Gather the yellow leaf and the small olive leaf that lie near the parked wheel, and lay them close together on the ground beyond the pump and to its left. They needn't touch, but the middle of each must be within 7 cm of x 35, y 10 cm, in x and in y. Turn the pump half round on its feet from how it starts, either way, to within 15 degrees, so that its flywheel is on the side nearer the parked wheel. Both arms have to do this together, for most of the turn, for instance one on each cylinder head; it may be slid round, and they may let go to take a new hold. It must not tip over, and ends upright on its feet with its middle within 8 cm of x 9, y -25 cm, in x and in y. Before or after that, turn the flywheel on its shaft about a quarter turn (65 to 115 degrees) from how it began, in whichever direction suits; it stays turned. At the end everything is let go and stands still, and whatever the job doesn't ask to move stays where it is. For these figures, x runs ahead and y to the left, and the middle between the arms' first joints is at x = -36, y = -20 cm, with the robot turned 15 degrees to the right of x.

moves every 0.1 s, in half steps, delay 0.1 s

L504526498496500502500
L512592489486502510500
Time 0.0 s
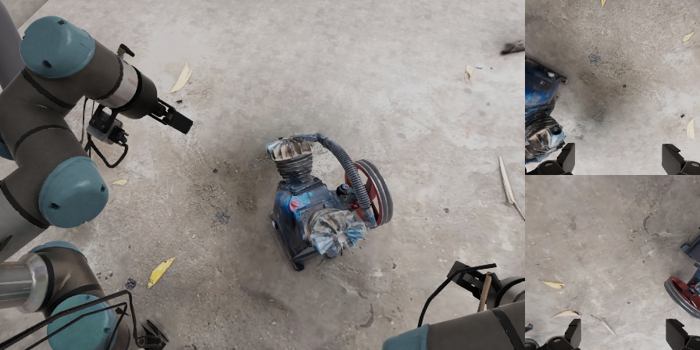C557 R588649296529587541418501557087 L458653383525588541417498556087

L516690470469504520500
L510794441451504532500
L506758443456504528500
L480814410444502534500
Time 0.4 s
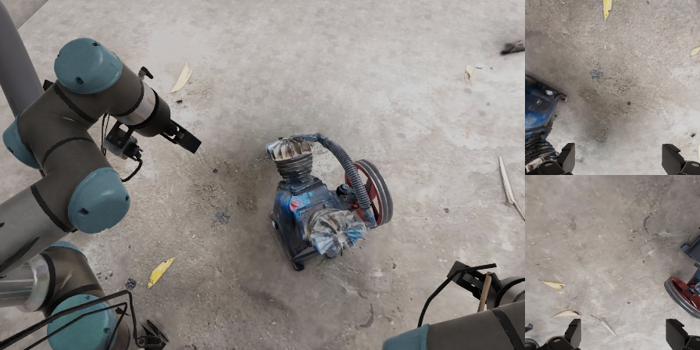C557 R588649296529587541418501557087 L460672380520593531418498557087

L477734425457502526500
L446780389447500534500
L452710408460500526500
L419744372450498533500
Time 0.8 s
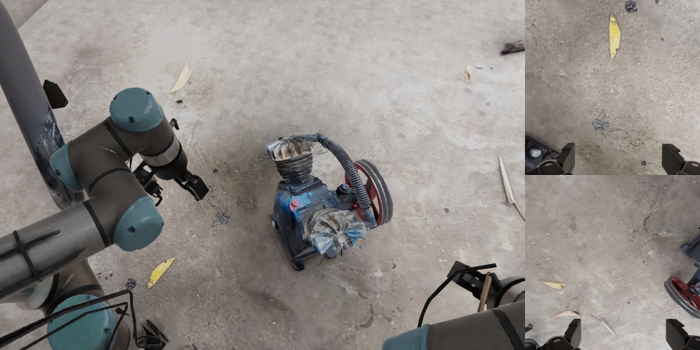C557 R588649296529587541418501557087 L457705370507599511419500558087

L433682397463498525500
L407698371457496531500
L396686363457496531500
L402658375462496527500
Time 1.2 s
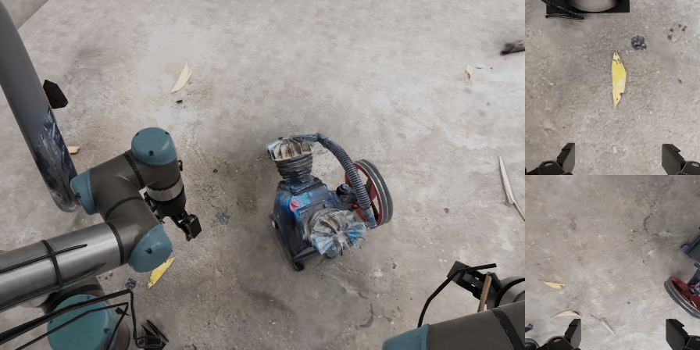C557 R588649296529587541418501557087 L449731356495600493418500557087

L425610406472496519500
L451566441484498513500
L474534467491498506500
L487516484
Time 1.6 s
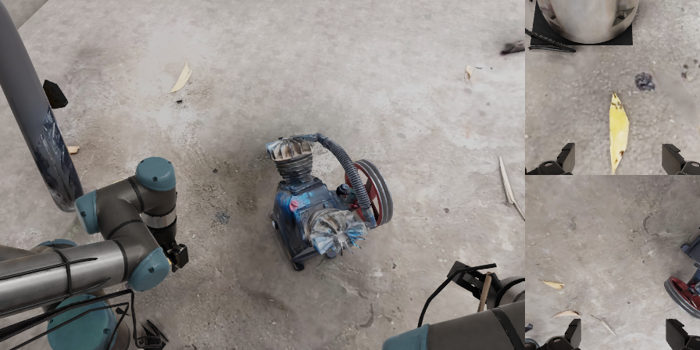C557 R588649296529587541418501557087 L439746344486597480417500556087

L493508493
L498504496
hold
hold
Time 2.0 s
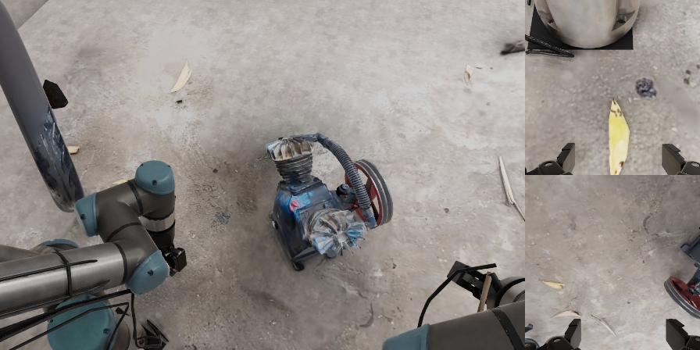C557 R588649296529587541418501557087 L438747343486597479417500556087

hold
L497504498500500500465
L493506495500500500465
L492510494500500500465
L491510491
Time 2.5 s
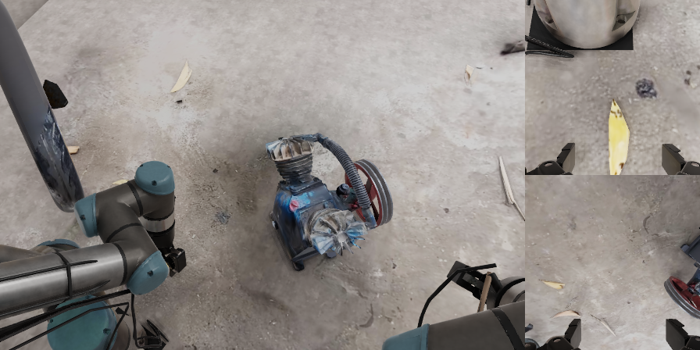C557 R588649296529587541418501557087 L438748342486597478417500556083

L493510493500500500475
L493508493500500500489
L495508494500500500482
L495508494500500500482
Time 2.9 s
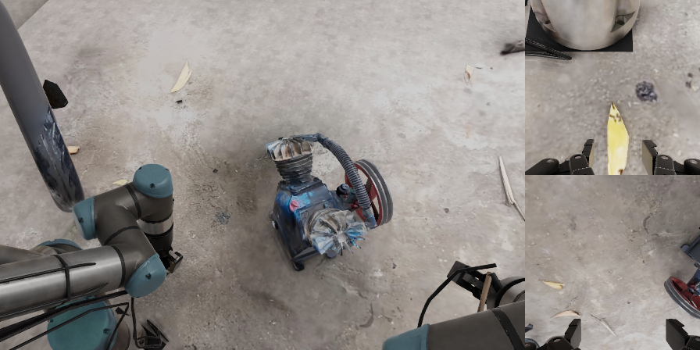C557 R588649296529587541418501557087 L437749342486597478417500556052

L496508495500500500482
L496508495
L495506497500500500491
L497506498
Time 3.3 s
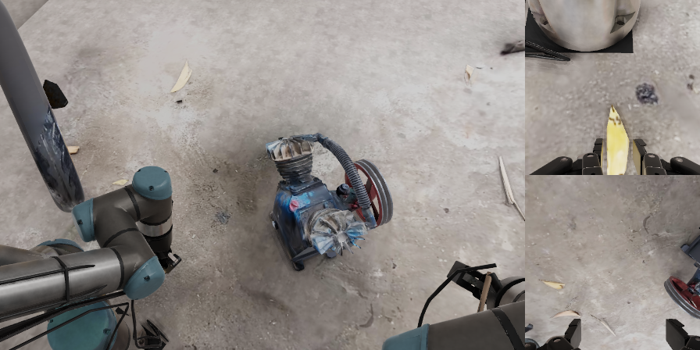C557 R588649296529587541418501557087 L436750341486597478417500556034

L497506498
L497506498
L497506498
L497508498
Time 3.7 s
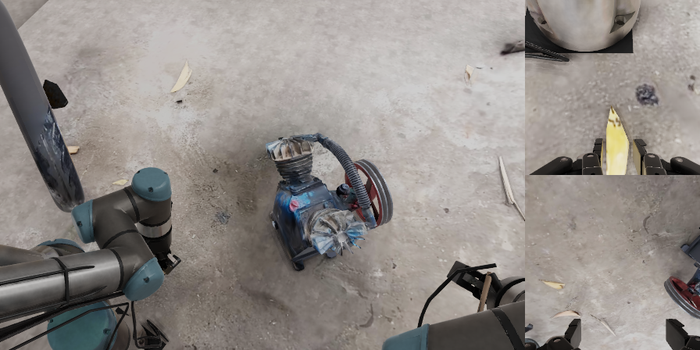C557 R588649296529587541418501557087 L436751341486597478417500556034

L500508497
L500508497
L500508497
L498506499
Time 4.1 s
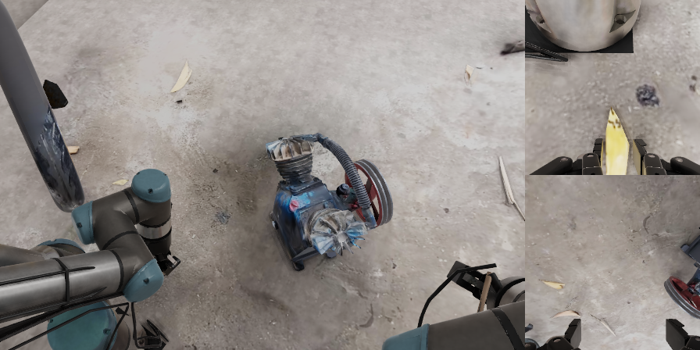C557 R588649296529587541418501557087 L435752340486597478417500556034

hold
hold
hold
hold
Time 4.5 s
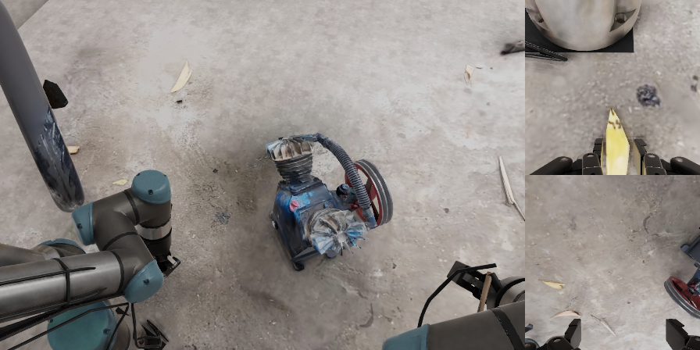C557 R588649296529587541418501557087 L435752340486597478417500556034

hold
L500502500
hold
hold
hold
hold
hold
hold
hold
hold
hold
hold
L500500500
L500502500
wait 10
L500502500
hold
hold
hold
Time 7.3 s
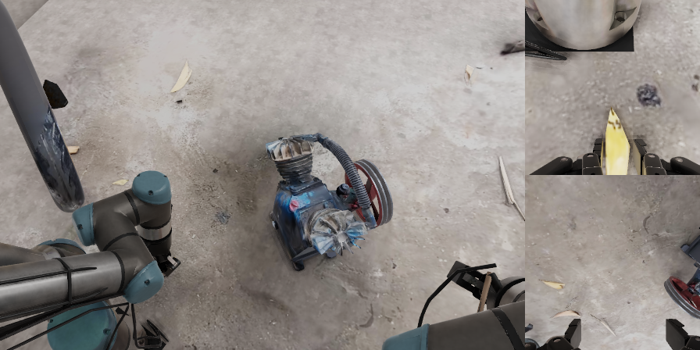C557 R588649296529587541418501557087 L435753340486597478417500556034

hold
hold
hold
L500502500
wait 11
L500502500
hold
hold
hold
hold
L500500500
hold
L498490499
L494482498
L494482498
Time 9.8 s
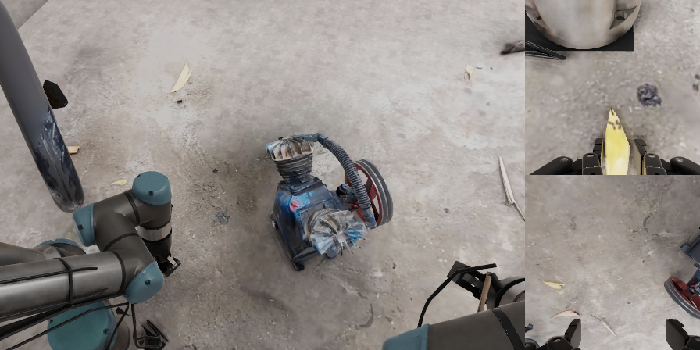C557 R588649296529587541418501557087 L435753340486597478417500556034

L497484500
L499490502
L499494502
L500496503
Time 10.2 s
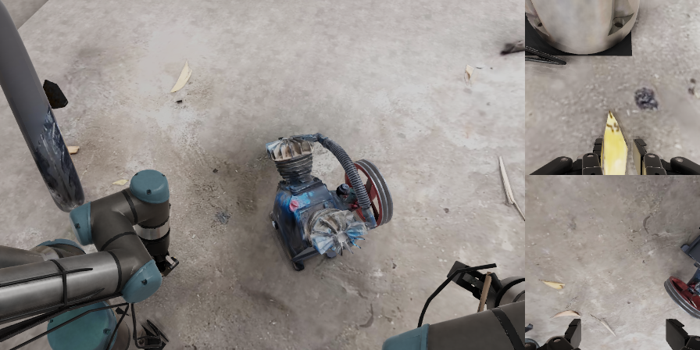C557 R588649296529587541418501557087 L434751340486596478417500556034

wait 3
L506506502
L509512501
L509512501
L507510500
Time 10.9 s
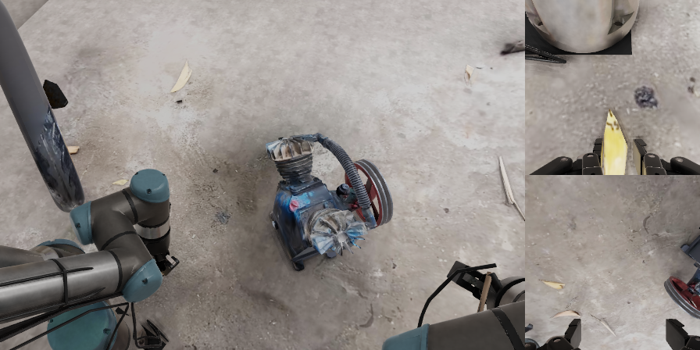C557 R588649296529587541418501557087 L435752340486597478417500556034

L503508500500500500466
L501504498500500500466
L500502500500500500466
hold
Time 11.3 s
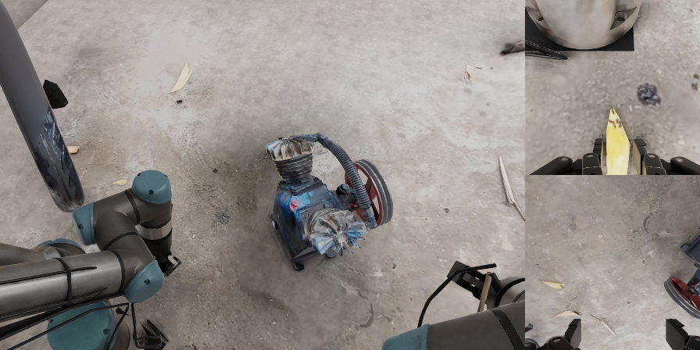C557 R588649296529587541418501557087 L436753340486597478417500556030

L498500499500500500475
L496496499500500500485
L496496499
L497496500
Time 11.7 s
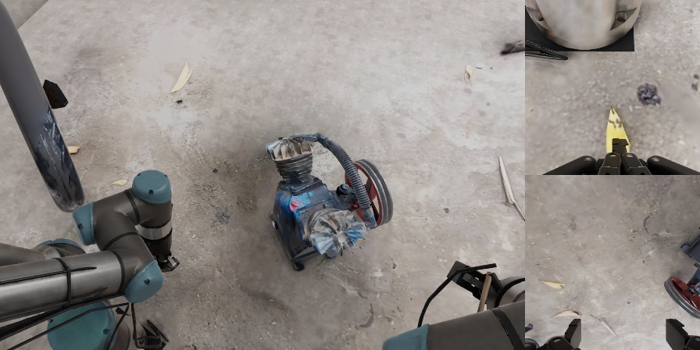C557 R588649296529587541418501557087 L436752340486597478417500556000

L497496500
hold
hold
hold
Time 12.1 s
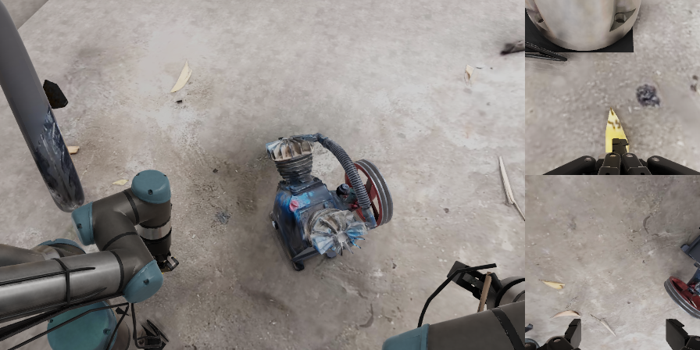C557 R588649296529587541418501557087 L435752340486597478417500556000

hold
L502472504
L504446508
L510406514
L513374519
L513372519
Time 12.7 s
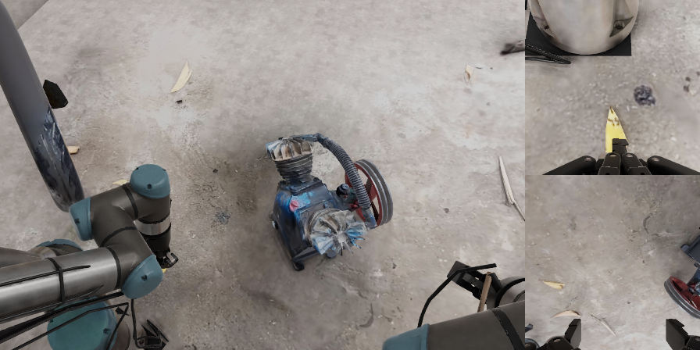C557 R588649296529587541418501557087 L436746341486597478417500556000

L512380518
L506414512
L504444508
L502470504
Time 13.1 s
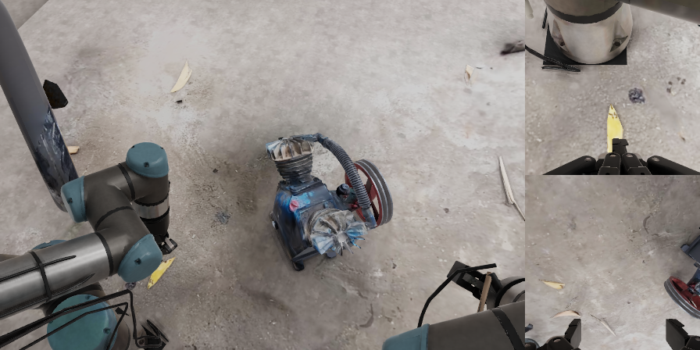C557 R588649296529587541418501557087 L437732343486597478417500556000

L502484501
L500494500
hold
hold
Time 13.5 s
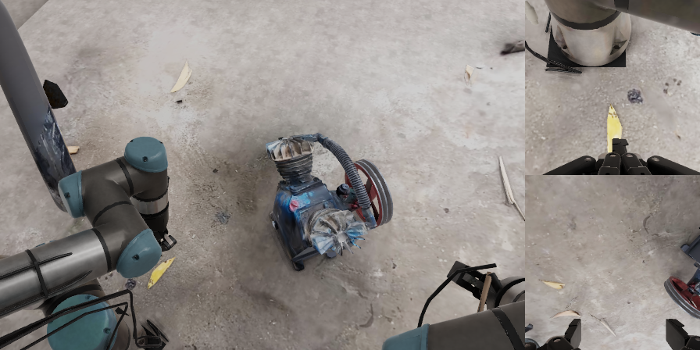C557 R588649296529587541418501557087 L437729344486597478417500556000

hold
L500500500500500500540
L500500500500500500540
L500500500500500500540
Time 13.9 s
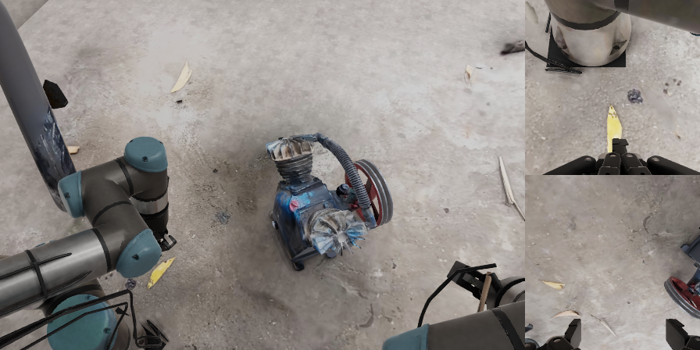C557 R588649296529587541418501557087 L437729344486597479417500556000

L500500500500500500540
L500500500500500500536
L500500500500500500522
L500500500500500500507
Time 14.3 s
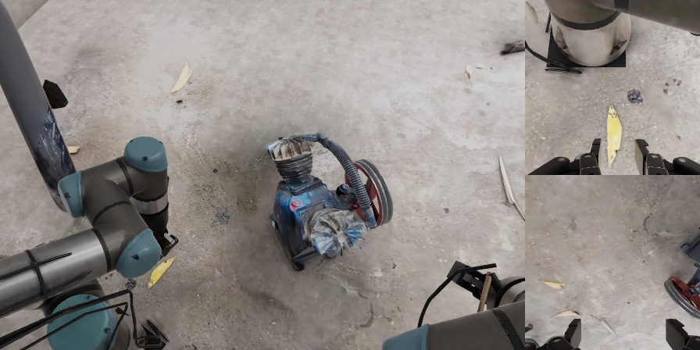C557 R588649296529587541418501557087 L437729344486597479417500556039

L500500500500500500505
hold
hold
hold
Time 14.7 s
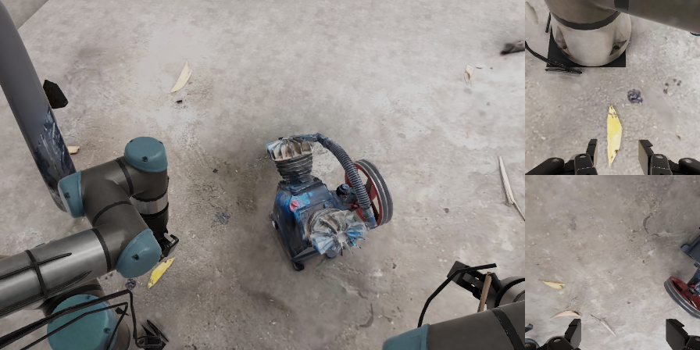C557 R588649296529587541418501557087 L438729344486597479417500556046

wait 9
L503524502
L508574503
L507622500
L502634497499502502500
L501606496
L497570493
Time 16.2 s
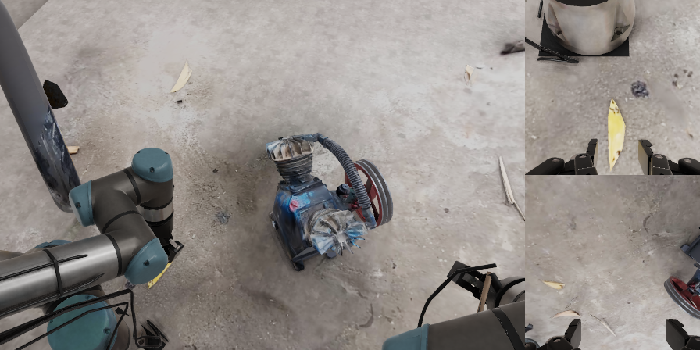C557 R588649296529587541418501557087 L439741344486597479417500556045

L498540496
L498520496
L500510497
L498506499
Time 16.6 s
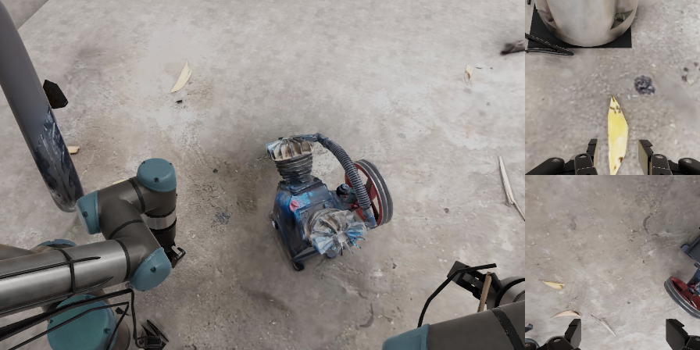C557 R588649296529587541418501557087 L438747344485597478417500556045

hold
hold
hold
L496506495500500500495
L493508493500500500495
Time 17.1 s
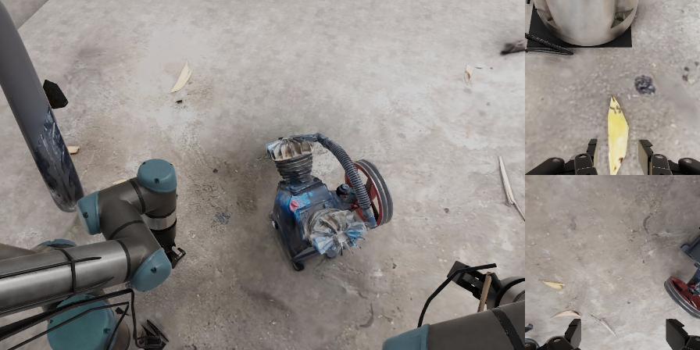C557 R588649296529587541418501557087 L438747344485597478417500556045

L492512490500500500495
L492512490
L492512490500500500494
L492512490
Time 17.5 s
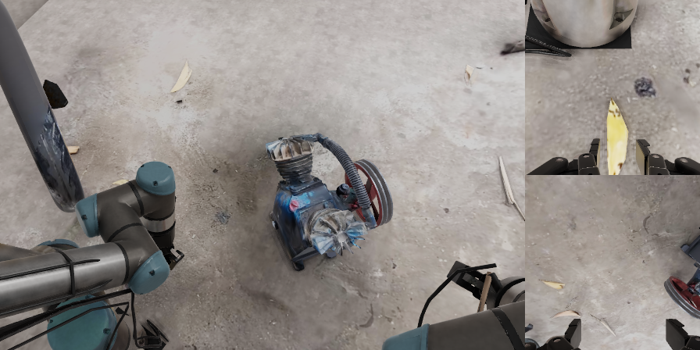C557 R588649296529587541418501557087 L437748343485597478417500557040

L492510490
L494510491
L494508491
L496508492
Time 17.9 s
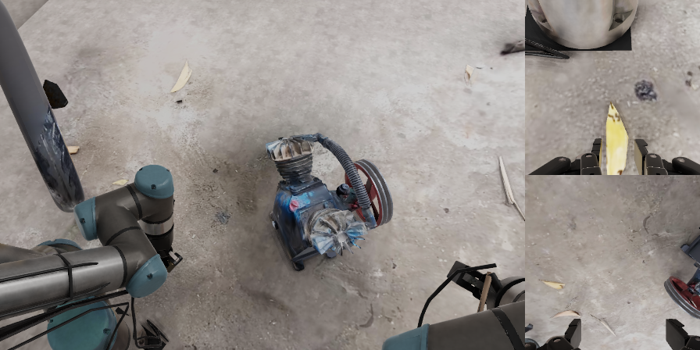C557 R588649296529587541418501557087 L436750342485596478418500557037

L497506493
L496506495
L498506496
L498506496
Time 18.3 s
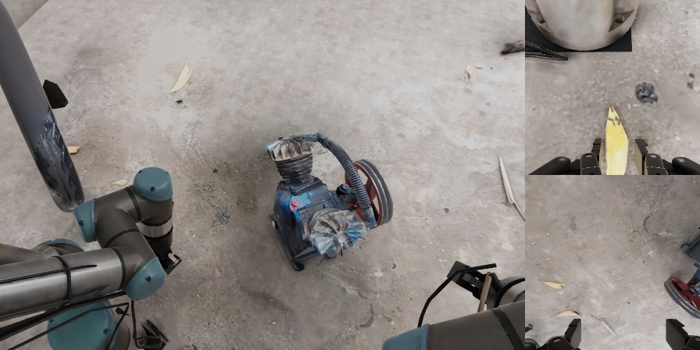C557 R588649296529587541418501557087 L436751341485596478418500557037

L498506496
L498506496
L498508496
L498506496
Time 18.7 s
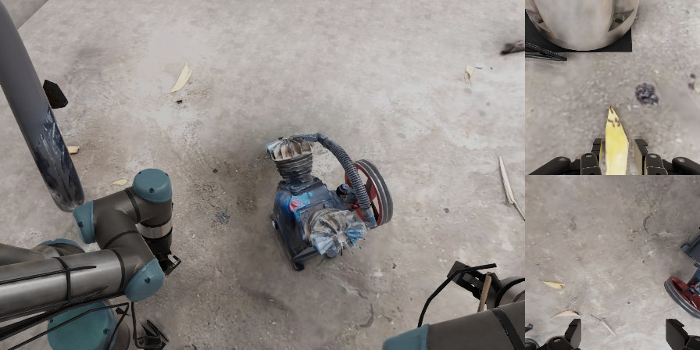C557 R588649296529587541418501557087 L435752341485597478418500557037

L500506497
L500506497
L500508497
L500508497
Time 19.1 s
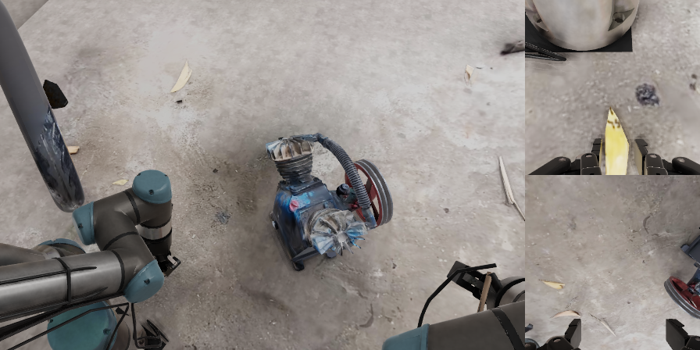C557 R588649296529587541418501557087 L435752340485597478418500557037

L500506497
L500504497
hold
hold
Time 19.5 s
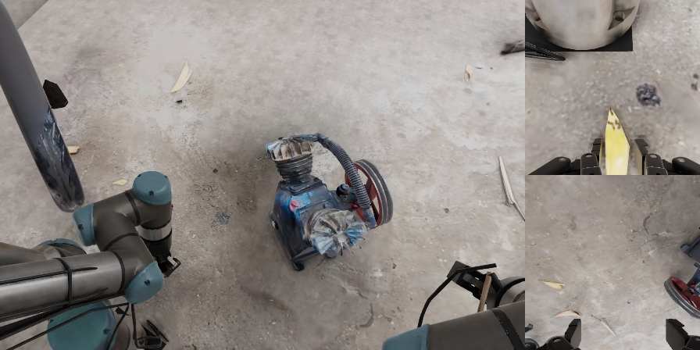C557 R588649296529587541418501557087 L435753340485597478418500557037

hold
L500502500
hold
hold
hold
hold
hold
hold
L500502500
hold
hold
L500500500
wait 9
L500498500
L502498501
hold
hold
L502498501500500500463
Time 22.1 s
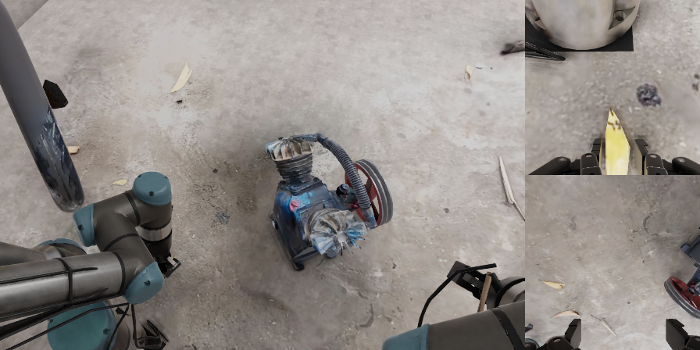C557 R588649296529587541418501557087 L435753340485597478417500556037

L502498501500500500463
L502498501500500500463
hold
L497492500500500500472
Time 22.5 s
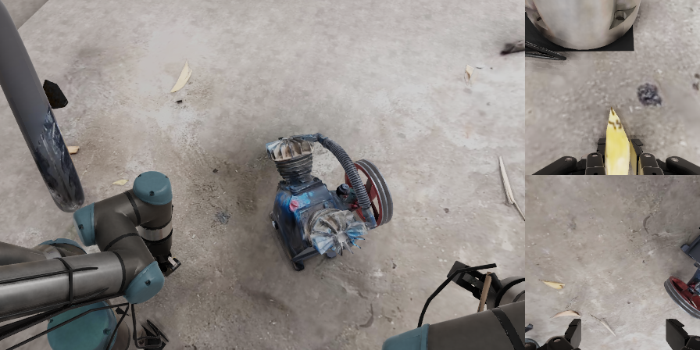C557 R588649296529587541418501557087 L435753340485596478417500556026

L500500500
L500500500
hold
L500500500500500500514
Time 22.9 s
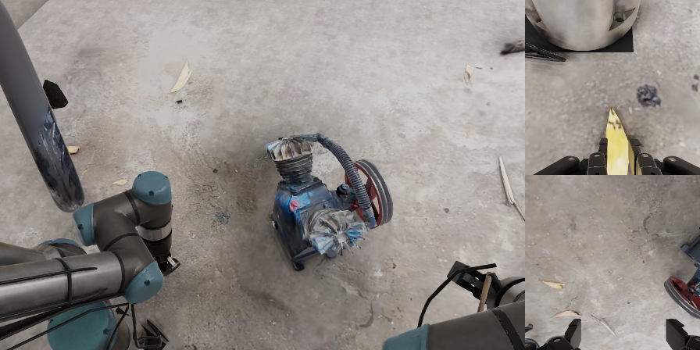C557 R588649296529587541418501557087 L435753340485596478417500556025

hold
hold
hold
hold
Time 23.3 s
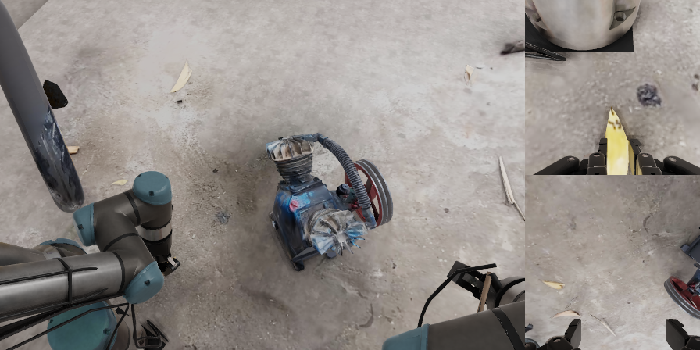C557 R588649296529587541418501557087 L435753340485597478417500556025

L500500500500500500486
L500500500500500500486
L504474505500500500462
L506446509500500500462
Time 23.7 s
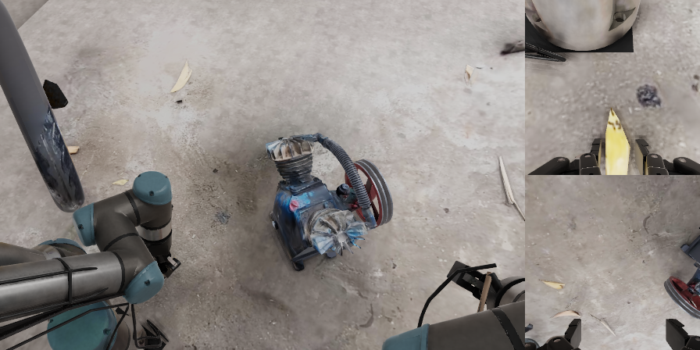C557 R588649296529587541418501557087 L435753340485596478417500556038

L513406516501500498470
L516372523501500498476
L516370523501500498476
L513378519501500498476
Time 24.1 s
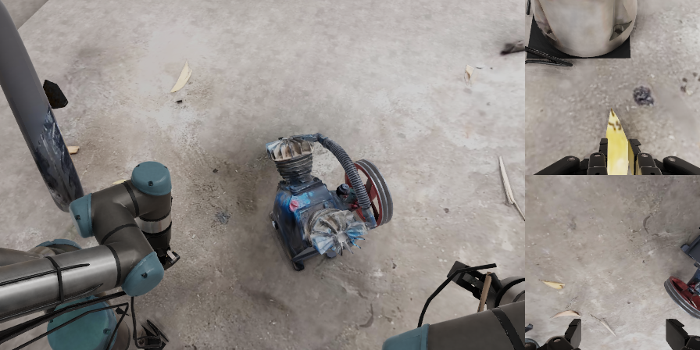C557 R588649296529587541418501557087 L436746341485596478417500556024

L510412514
L506442509
L504468505
L502484504
